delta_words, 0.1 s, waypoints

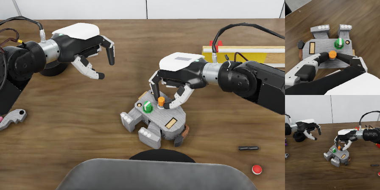R 0 799 469, -47 78 -41, -70 -5 71, 15, tips -5 126 180, -4 158 176, -14 122 115, -33 124 111, -52 127 109. L -133 744 537, 52 81 -25, 53 -8 84, 29, tips 9 118 180, 8 166 176, 17 123 114, 36 124 110, 55 127 108. Camera 864, -5 85 52, 100 6 0

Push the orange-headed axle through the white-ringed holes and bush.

R down 3 near 1 tipright 1 open 3t500499500i500500500 L right 1 cw 1 open 7t500501500i500499500m500500500r500500500
